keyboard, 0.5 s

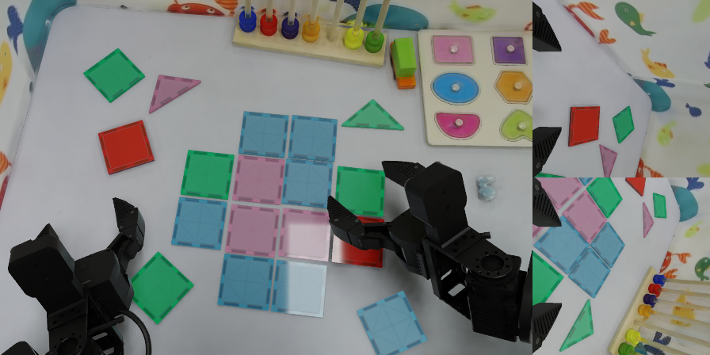R 128 669 235, -43 63 65, 83 0 55, 88. L -246 667 188, -33 57 75, 92 0 40, 87. Camera 752, 0 94 34, 100 0 0

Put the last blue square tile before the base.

R> d110 r29 w79 k5 e33 l1
